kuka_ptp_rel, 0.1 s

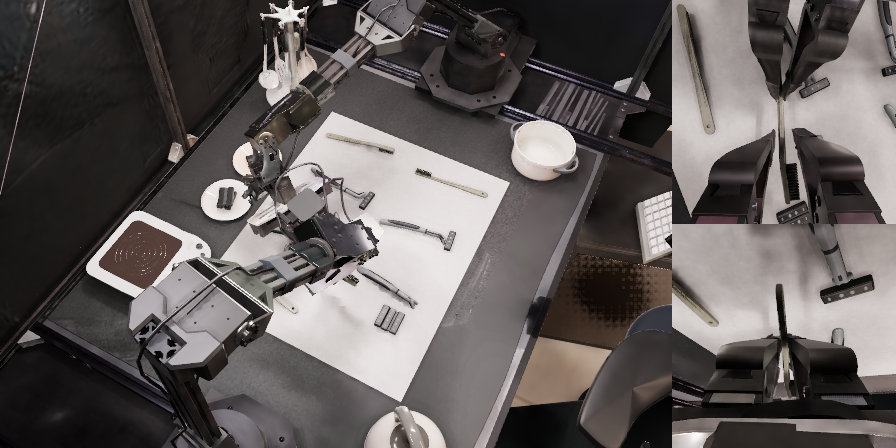R joints -19 48 -33 34 75 83, 66 103 54, -52 23 -83, -35 -94 -4, 4. L joints -10 2 37 29 43 -104, 21 117 66, 30 -23 -92, -32 -94 13, 15. Camera -244 589 989, 27 -49 -83, -88 -48 0

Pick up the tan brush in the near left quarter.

R: PTP_REL {A1 -0.52, A2 -0.86, A3 0.73, A4 0.20, A5 -0.31, A6 -0.20}
R: GRIP(0.0)
L: PTP_REL {A1 -0.64, A2 -2.14, A3 1.14, A4 -0.14, A5 -0.04, A6 -0.48}
L: GRIP(16.3)
